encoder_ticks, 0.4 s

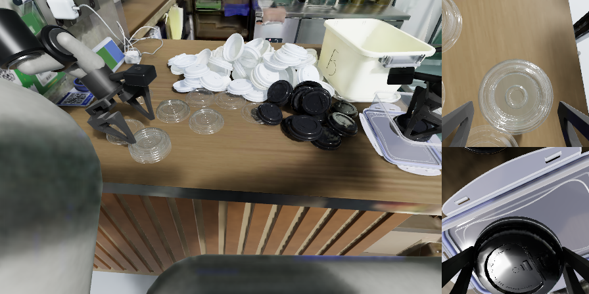R joints -88 72 -84 -92 30 37 -62, 453 -373 50, 9 12 -99, 84 -54 0, 81. L joints -49 86 -41 -116 26 2 -82, 424 236 64, -15 -48 -87, -97 22 4, 82. Torso joints 697. Base. Camera 64 62 373, 70 0 -72, 1 -100 1
1042,2871,1094,998,2392,2465,1338,81,1487,3027,1581,728,2348,2066,1116,82,697,0,0,2048

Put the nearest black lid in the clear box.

1055,2871,1092,998,2395,2458,1355,77,1487,3027,1581,728,2348,2066,1116,82,697,0,0,2048
